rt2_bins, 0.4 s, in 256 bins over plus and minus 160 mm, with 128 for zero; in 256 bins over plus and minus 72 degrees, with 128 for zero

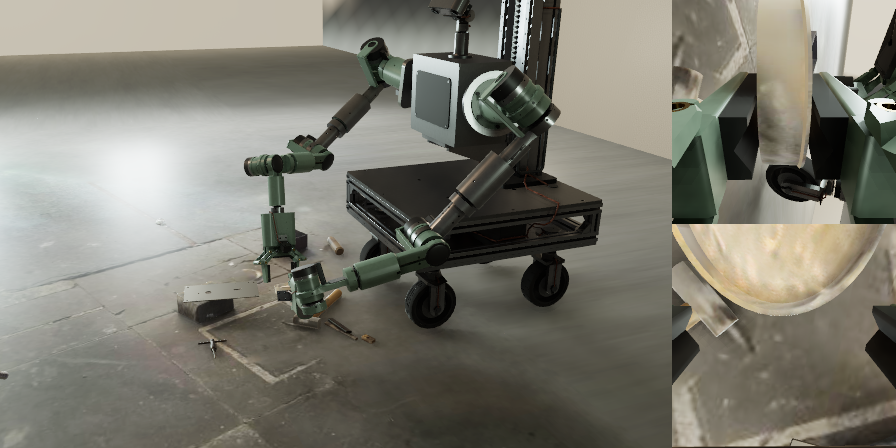R 500 32 154, 6 32 -94, 97 19 13, 75. L 490 112 164, -12 -94 -31, -3 -31 95, 19. Camera 930 1680 946, -32 -88 -34, -94 34 0

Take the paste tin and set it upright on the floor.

0 140 53 137 155 115 86 28 138 206 115 131 128 154 255
